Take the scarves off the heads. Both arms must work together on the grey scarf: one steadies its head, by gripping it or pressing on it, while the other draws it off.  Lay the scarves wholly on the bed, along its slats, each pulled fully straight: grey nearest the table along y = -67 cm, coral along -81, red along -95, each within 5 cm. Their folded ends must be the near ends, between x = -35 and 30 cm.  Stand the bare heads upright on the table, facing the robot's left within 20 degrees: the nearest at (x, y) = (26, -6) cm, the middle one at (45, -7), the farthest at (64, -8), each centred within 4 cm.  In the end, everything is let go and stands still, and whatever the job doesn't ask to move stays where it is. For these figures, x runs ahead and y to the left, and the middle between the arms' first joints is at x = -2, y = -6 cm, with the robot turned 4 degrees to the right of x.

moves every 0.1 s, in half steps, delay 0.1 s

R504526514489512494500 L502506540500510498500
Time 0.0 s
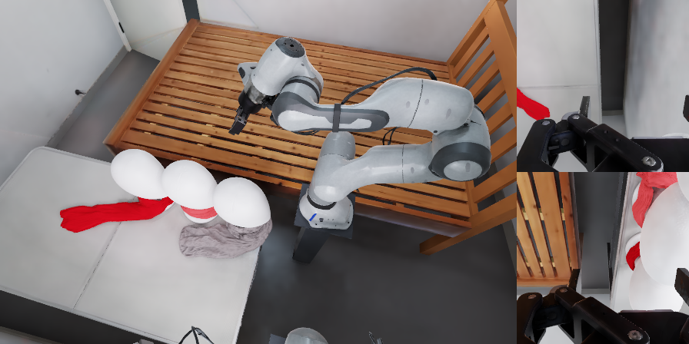C559 R479676401455589511476500403088e617629350 L431675232454588512473498404087e578629204

R508554527478522485500 L504510580498518498500
R506574542469528480500 L504516619497524496500
R504572542467530481500 L501516623497526496500
R506572540467530481500 L501514625499528496500
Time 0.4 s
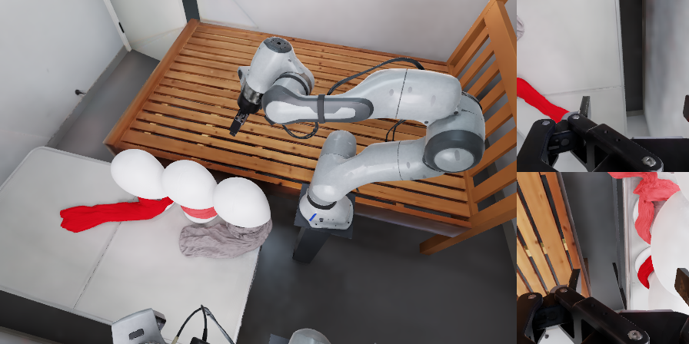C559 R481689408468595500456485411088e608620352 L432677253458589517457497410087e572625200

R508572539469532480500 L501512625497528496500
R506572540469532480500 L502514623497528496500
R506572540467530481500 L503516625497526496500
R506572540467530481500 L503516625499528496500
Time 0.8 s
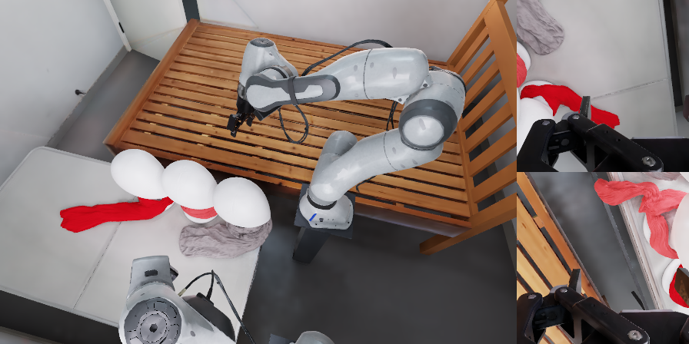C559 R483705416480596483434474430088e590609360 L433681279464590524439497421087e557615201

R506574542467532481500 L503514625497528494500
R506574538467532481500 L501514625497528494500
R505574536467530481500 L501514627497528496500
R502580526465528481500 L503514627499528496500
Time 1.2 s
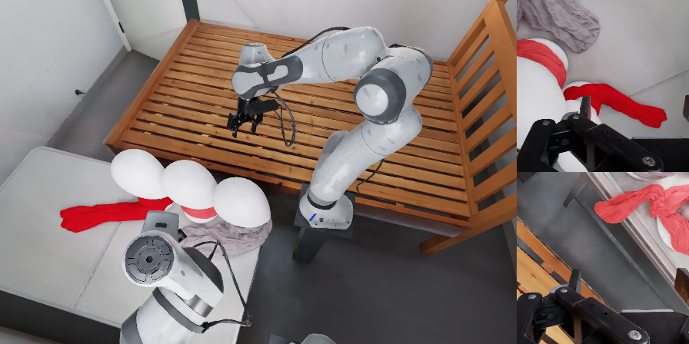C559 R486722424488592463415471455088e567604373 L434684306473592528423497436087e540607209

R498584516465528481500 L502514623497526496500
R497592507465528481500 L501514625497528494500
R496594499463528481500 L503514627497528494500
R494602485461526482500 L503516625497526494500
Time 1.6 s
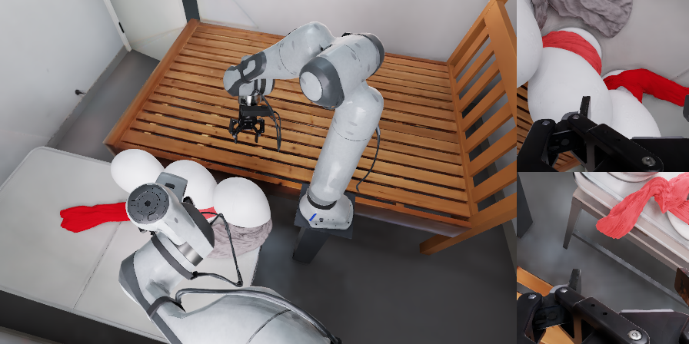C559 R486738425491583445405476479088e544607385 L435687328480593531413498451087e525603221

R493608481461524484500 L502516623497526496500
R489612469461524484500 L501528623499520496500
R488610463461524484500 L498540620499514496500
R488612461461524484500 L496548606498508498500
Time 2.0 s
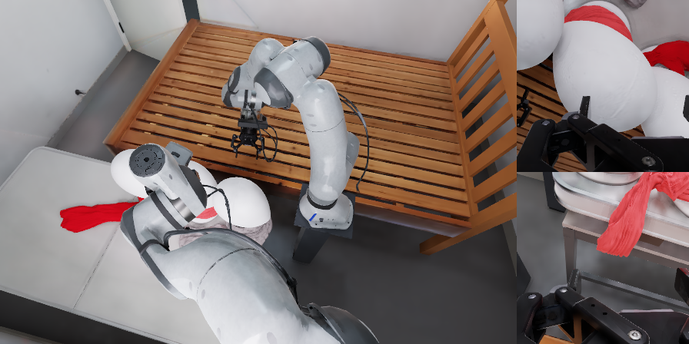C559 R486764417488562423401489506088e518626402 L436694357489594533406501467087e510606239

R486612462461524484500 L494548594
R485600458474516490500 L492536566
R485586454487508496500 L496528551
R483554456 L497512523
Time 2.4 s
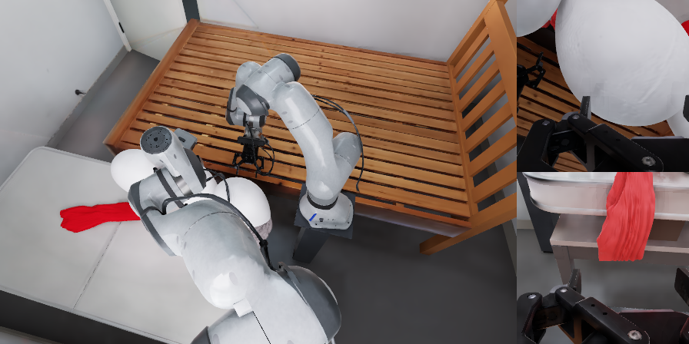C559 R484784409483547413402499519088e506645413 L435701371490594532405500468087e501611251

R486540464 L499504508
R496522484
R499508496
R499500504
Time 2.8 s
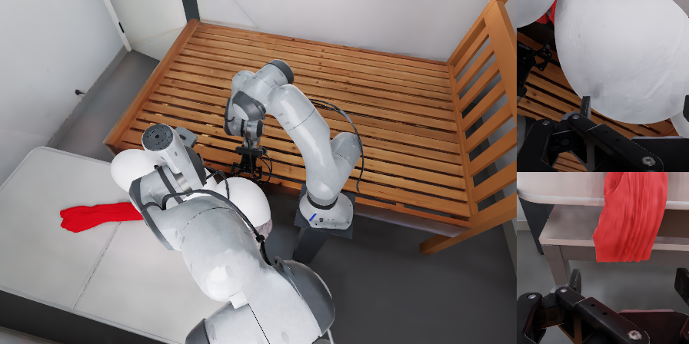C559 R482791403483547413402500519088e503650414 L435702373490594532405500468087e500612253

hold
hold
hold
R495514479 L500512500
R487528455 L498526502
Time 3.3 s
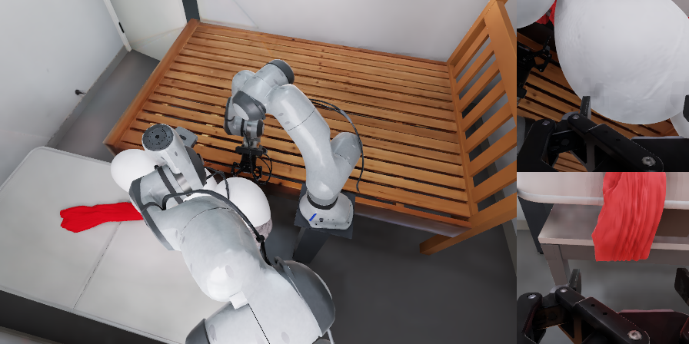C559 R482791402482547413402500520088e503650413 L435703373490594532405500468087e500612253

R485538442 L498528502
R486536448 L497520505
R488524461 L500514500
R491520469 L500520500
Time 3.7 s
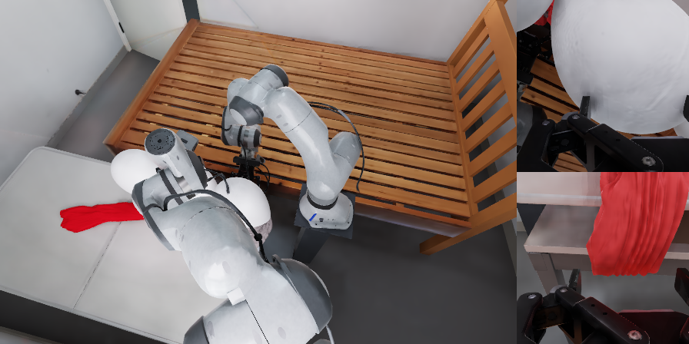C559 R479798392483547413402500519088e500653412 L435706373489594532405500468087e499612254

R494518471 L500518500
R494518471 L500518500
R497512482 L500518500
R499504496 L500518500
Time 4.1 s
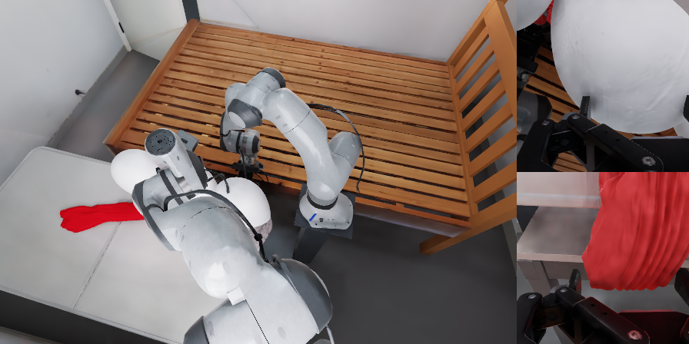C559 R478801386483547413402500519088e498655411 L435706373489594532405500468087e499612254

L500518500
L500518500
L500518500
L500518500
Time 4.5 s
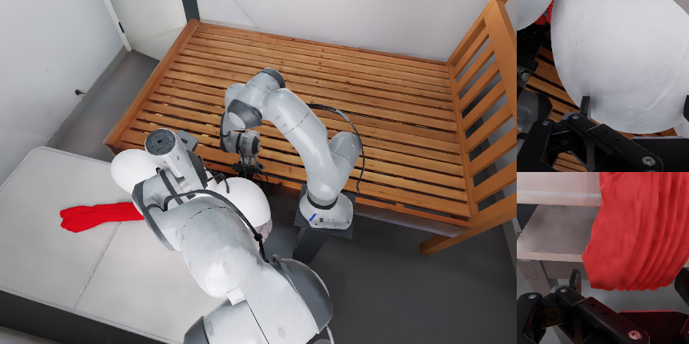C559 R478801386483547413402500520088e498655411 L435706373489594532405500468087e499612254

L500518500
L500518500
L500518500
L500518500
L500518500
L500518500
L500518500
R500500500500500500460 L500516500
R500500500500500500460 L500514500
R500500500500500500460 L500512500
R500500500500500500460 L500510500
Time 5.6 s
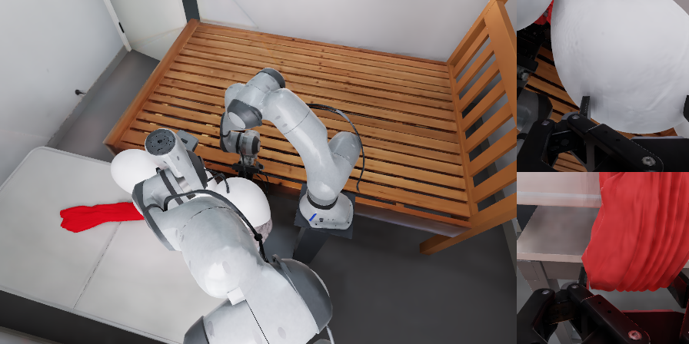C559 R478801386483547413402500520069e498655411 L435706373489594532405500468087e499612254

R500500500500500500460 L500512500
R500500500500500500460 L500512500
R500500500500500500460 L500512500
R500500500500500500460 L500512500
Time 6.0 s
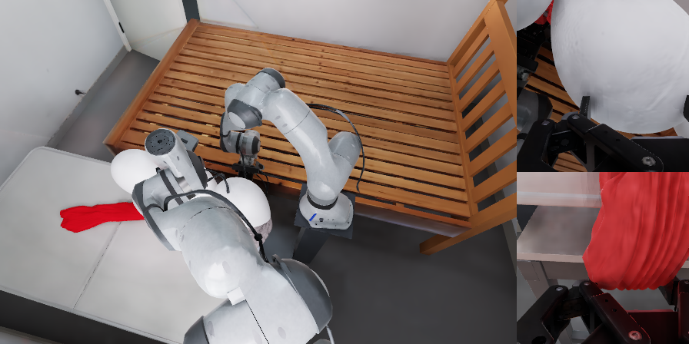C559 R478801386483547413402500520058e498655411 L435706373489594532405500468087e499612254

L500512500
L500512500
L500512500
L500512500
L500512500
L500512500
L500512500
L500512500
L500512500
L500512500
L500512500
R504480526 L500512500
R508460549 L500512500
R509444570 L500512500
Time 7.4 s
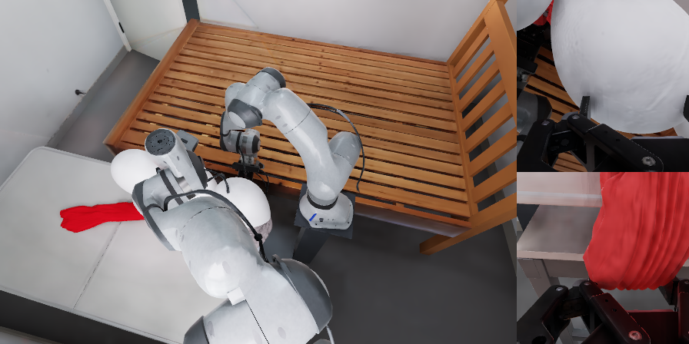C559 R478798391483548414402500519058e500653411 L435706373489594532405500468087e499612254

R508446568 L500512500
R510452563 L500512500
R508450566500498502490 L500512500
R507444576507496509490 L500512500
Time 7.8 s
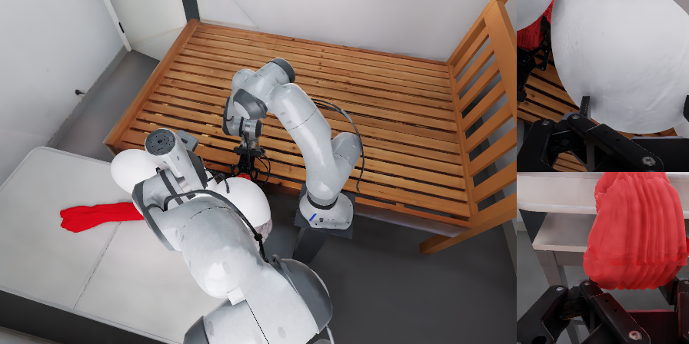C559 R480787405483548414402498519058e506646413 L435706373489594532405500468087e499612254

R506444582514496512490 L500512500
R503446587522494523490 L500512500
R499448589529490530490 L500512500
R500452595533492531490 L500512500
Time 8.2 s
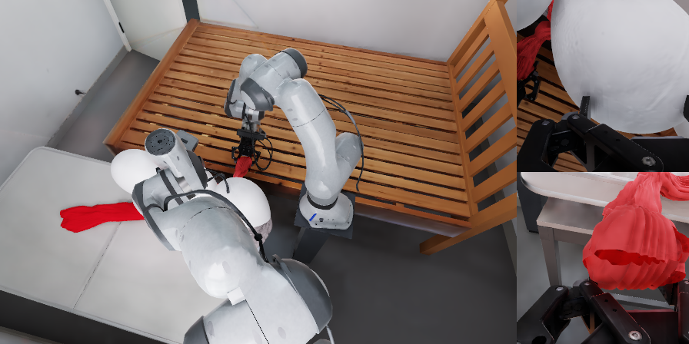C559 R480776424478558421403479512058e513637413 L435706373489594532405500468087e499612254

R502450593533490533490 L500512500
R500450593531490534490 L500512500
R500452593531490534490 L500512500
R503450597533490533490 L500512500
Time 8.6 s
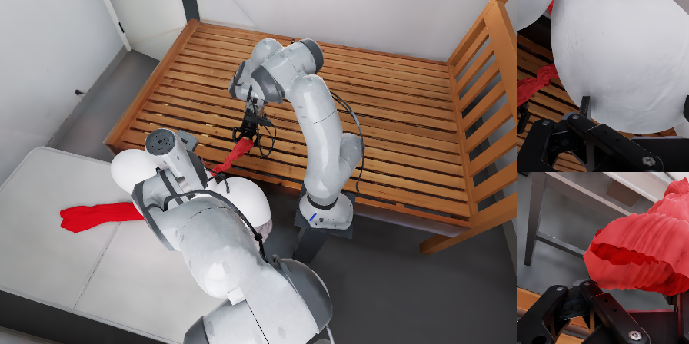C559 R480766442469568433410457499058e521629411 L435706373489594532405500468087e499612254

R502448595534492535490 L500512500
R512440589534492535490 L500510500
R521436586534490535490 L500510500
R536428577533490533490 L500510500
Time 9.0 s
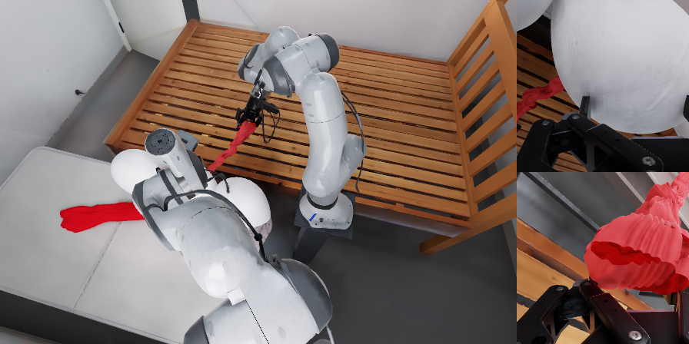C559 R482752464453573451427436476058e531622410 L435706373489594532405500468087e499612254

R547424568533490531490 L500510500
R560422552531492528490 L500510500
R567418540528492526490 L500510500
R577418525524492525490 L500510500
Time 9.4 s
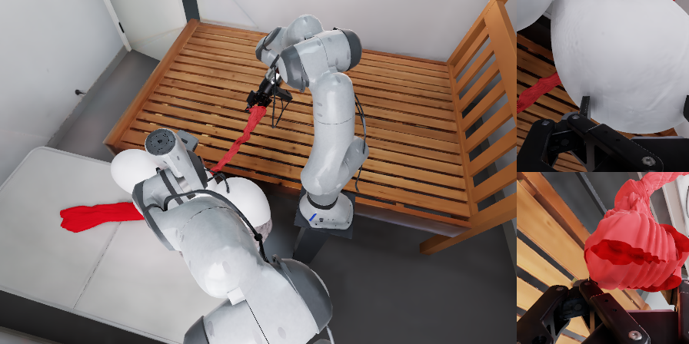C559 R492738475442572463442431458058e541616406 L435706373489594532405500468087e499612254

R586418517521492521490 L500510500
R590420507521494517490 L500510500
R591420502519494515490 L500510500
R592422494518494513490 L500510500
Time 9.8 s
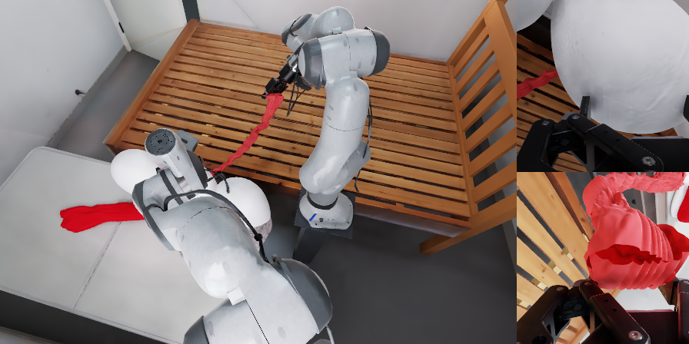C559 R510720479433568472455431443058e553609397 L435706373489594532405500468087e499612254

R594424496516494512490 L500510500
R594424494516496512490 L500510500
R594422494516494514490 L500510500
R594422496516494514490 L500510500
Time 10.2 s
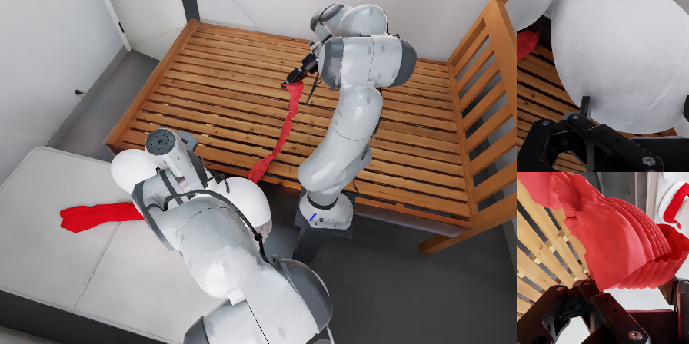C559 R530704478427565478463436433058e563606387 L435706373489594532405500468087e499612254

R594422496516494512490 L500510500
R592424496518494511490 L500510500
R594422494516494512490 L500510500
R596422495516494512490 L500510500
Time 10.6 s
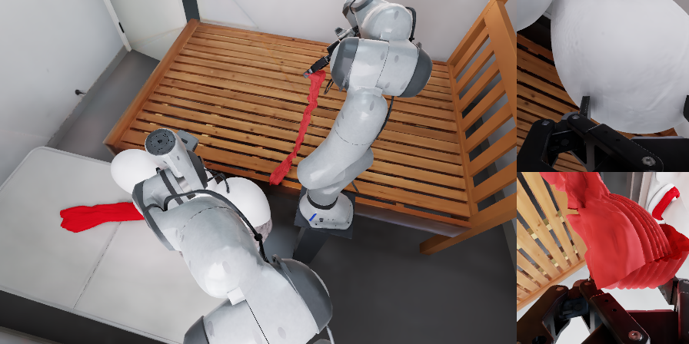C559 R552685477421560484473443422058e569605382 L435706373489594532405500468087e499612254

R595422498516494512490 L500510500
R593424498516494514490 L500510500
R593422498516494514490 L500510498
R595422500516494514490 L500510500
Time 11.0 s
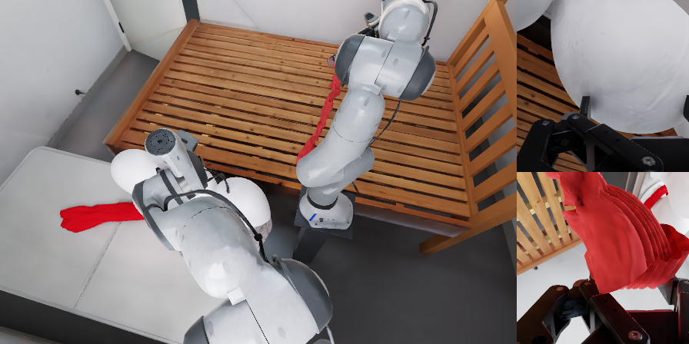C559 R572669476416554489481452414058e572606386 L435706373489594532405500468087e499612254

R595420500516494514490 L500510500
R597424499516494514490 L500510500
R597426497516494512490 L500510500
R601436497518496509490 L500510500
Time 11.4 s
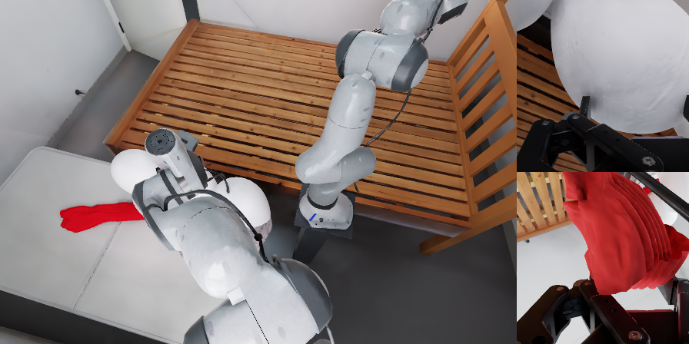C559 R592653475412547492488462408058e576611398 L435706373489594532405500468087e499612254

R604446494520498509490 L500510500
R608464492519500507490 L500510500
R608474492519500507490 L500510500
R602484493519500505490 L500510500
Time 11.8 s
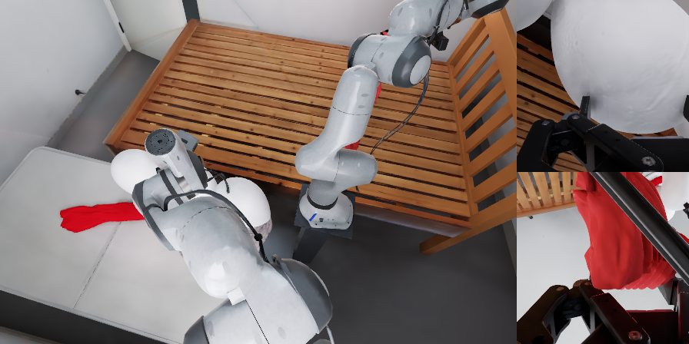C559 R615645474410543500489476404058e589620407 L435706373489594532405500468087e499612254

R600488491519500503490 L500510500
R578492492514500502490 L500510500
R558492495510500500490 L500510500
R524496500 L500510500
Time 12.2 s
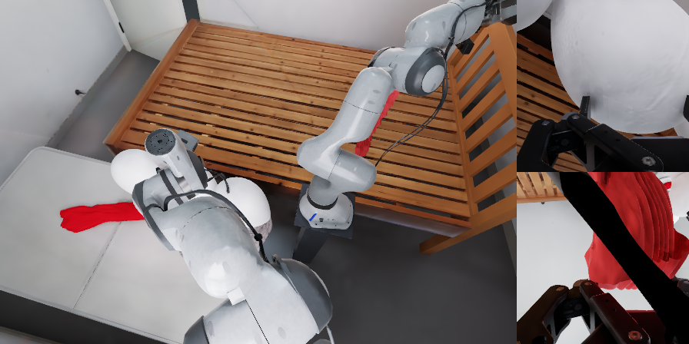C559 R632644472409541506488487402058e602629409 L435706373489594532405500468087e499612254

R504498501 L500510500
R494498501 L500510500
L500510500
L500510500
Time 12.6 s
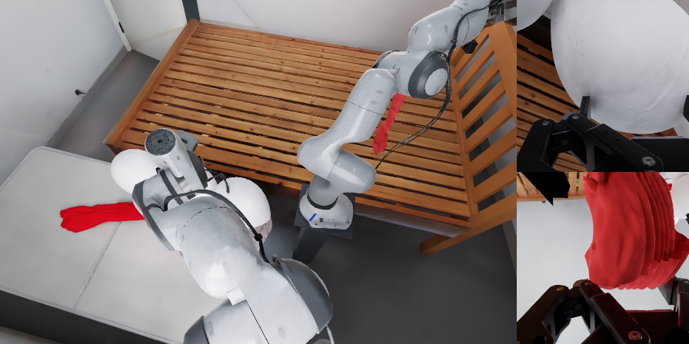C559 R632643472409541505489487401058e605631409 L435706373489594532405500468087e499612254

L500510500
L500510500
L500510500
L500510500
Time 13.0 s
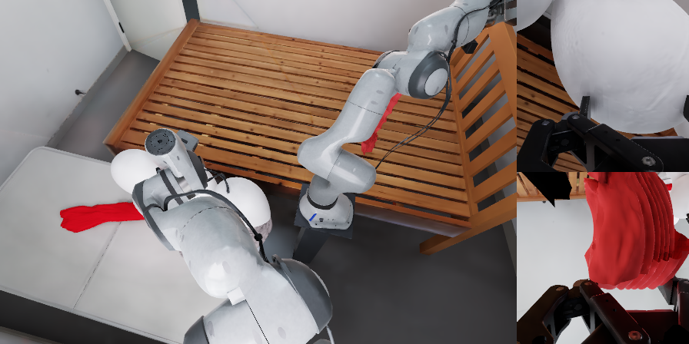C559 R633643472409541505488487401058e605631409 L435706373489594532405500468087e499612254

L500510500
L500510500
L500510500
L500510500
